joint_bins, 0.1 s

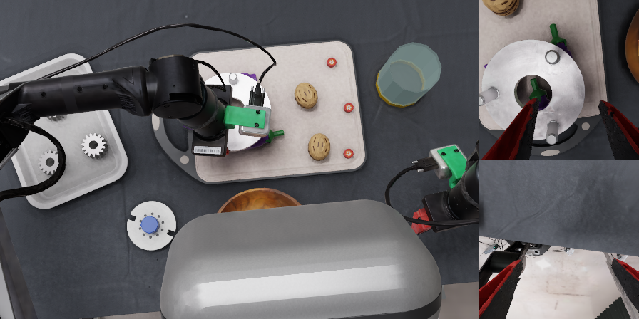R joints 26 116 -25 -5 -90 84, 173 -276 155, -21 1 -98, 13 -99 -3, 91. L joints -24 158 -68 15 75 13, 365 37 93, -6 -25 -97, -98 22 1, 59. Camera 154 39 1038, 17 -2 -99, -12 -99 0

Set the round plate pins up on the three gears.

128 128 128 128 128 128 255 131 128 127 131 128 129 166
